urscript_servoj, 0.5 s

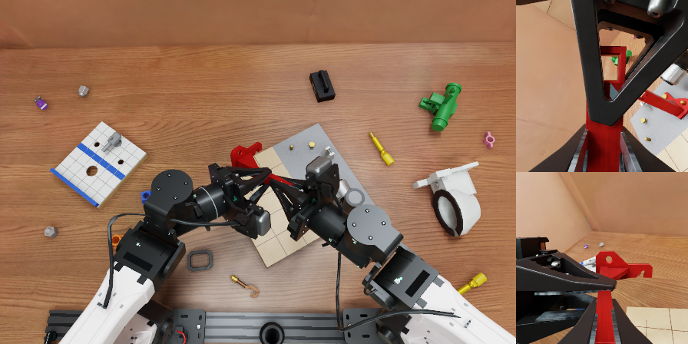R joints 45 48 31 8 -3 20, 235 -1 282, 66 73 -17, 65 -67 -35, 10. L joints -26 54 36 4 32 69, 249 22 273, 49 -85 -22, -52 -7 -85, 22. Camera 25 33 888, 36 0 -93, 0 -100 0
servoj([0.7776, 0.8454, 0.5454, 0.1356, -0.0568, 0.3569]) # right
rq_move(228) # right
servoj([-0.4467, 0.9503, 0.6276, 0.0644, 0.5643, 1.1973]) # left
rq_move(195) # left

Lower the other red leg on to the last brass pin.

servoj([0.7776, 0.8465, 0.5454, 0.1348, -0.0567, 0.3569]) # right
rq_move(255) # right
servoj([-0.4437, 0.9489, 0.6314, 0.0600, 0.5690, 1.1988]) # left
rq_move(154) # left
